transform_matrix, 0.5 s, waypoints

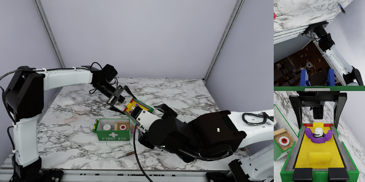R 122 -47 259, 79 43 -44, 61 -57 55, 95. L 255 31 190, -41 -82 -40, 61 -57 55, 84. Camera -175 -1 643, 76 0 -65, 1 -100 1
right matrix: 0.013 0.612 0.790 0.122 0.703 -0.567 0.428 -0.047 0.711 0.550 -0.438 0.259; gripper: 0.095
left matrix: 0.676 0.611 -0.412 0.255 0.018 -0.572 -0.820 0.031 -0.737 0.547 -0.397 0.190; gripper: 0.084

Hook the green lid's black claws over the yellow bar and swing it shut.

right matrix: 0.011 0.618 0.786 0.142 0.689 -0.574 0.442 -0.035 0.725 0.537 -0.432 0.249
left matrix: 0.677 0.611 -0.411 0.255 0.020 -0.573 -0.819 0.031 -0.736 0.546 -0.400 0.190; gripper: 0.043
